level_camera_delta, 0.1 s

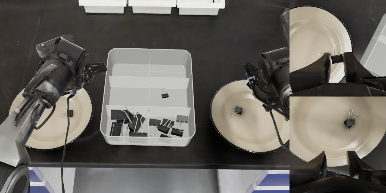R 314 749 462, 22 95 23, -50 -9 86, 33. L -177 714 482, -14 93 34, 91 -1 42, 18. Camera 853, 1 84 53, 100 -1 0

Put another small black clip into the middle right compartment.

R462506499503500489506 L545501507501515496496
